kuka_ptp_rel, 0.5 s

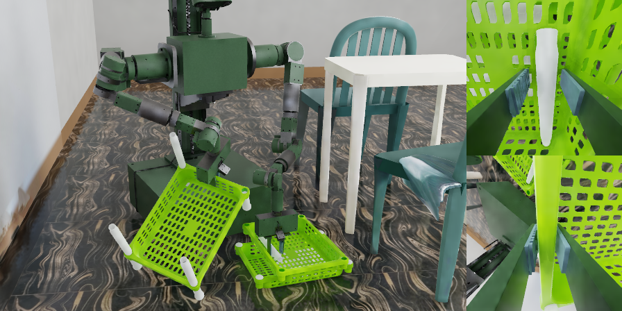R joints -1 72 -21 -77 127 74 13, 377 -158 400, -46 23 -86, 46 -76 -45, 19. L joints -107 -103 142 -66 -5 87 -44, 423 68 88, -1 0 -100, -16 -99 0, 41. Camera 1907 -905 1111, -83 44 -34, 47 88 0

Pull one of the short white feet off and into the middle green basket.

R: GRIP(0.0)
L: PTP_REL {A1 0.89, A2 1.76, A3 0.84, A4 -14.47, A5 -0.35, A6 8.06, A7 0.91}
L: GRIP(59.7)
